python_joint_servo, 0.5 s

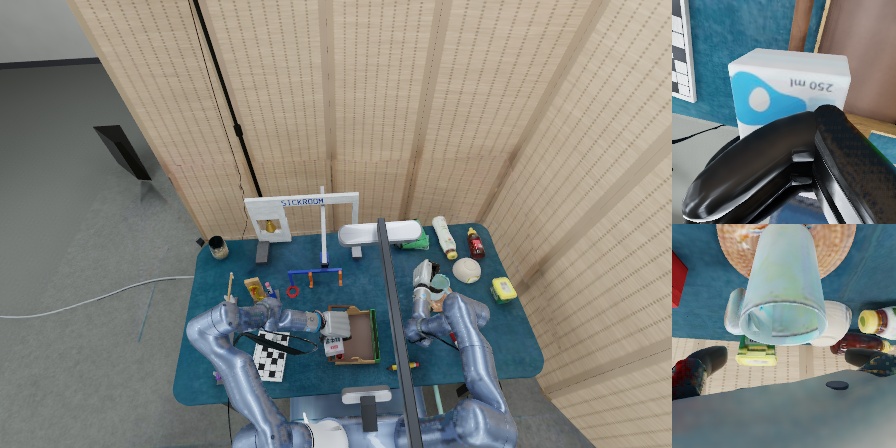R joints 78 -88 -3 -86 9 82 -93, 507 -318 149, 10 -67 -74, 99 16 -1, 88, tips -10 75 135, -22 149 146, -25 79 89, -39 79 74, -58 82 68. L joints -80 -58 5 -98 128 32 -27, 304 89 144, -28 18 -94, 12 -97 -22, 64, tips 6 85 132, 23 139 146, 24 77 86, 39 75 74, 56 75 66. Camera -57 62 1249, 62 -1 -79, -5 -100 -3
right.servo_j([1.358, -1.540, -0.051, -1.505, 0.153, 1.431, -1.616])
right.gripper.move(0.088)
right.move_thumb(-0.010, 0.075, 0.135)
right.move_index(-0.022, 0.149, 0.146)
right.move_middle(-0.025, 0.079, 0.089)
right.move_ring(-0.039, 0.079, 0.074)
right.move_little(-0.058, 0.082, 0.068)
left.servo_j([-1.394, -1.011, 0.094, -1.711, 2.240, 0.554, -0.470])
left.gripper.move(0.064)
left.move_thumb(0.006, 0.085, 0.132)
left.move_index(0.023, 0.139, 0.146)
left.move_middle(0.024, 0.077, 0.086)
left.move_ring(0.039, 0.075, 0.074)
left.move_little(0.056, 0.075, 0.066)

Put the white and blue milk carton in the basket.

right.gripper.move(0.093)
right.move_index(-0.022, 0.148, 0.146)
left.servo_j([-1.582, -1.255, 0.190, -1.344, 2.328, 0.708, -0.677])
left.gripper.move(0.048)
left.move_thumb(0.006, 0.084, 0.132)
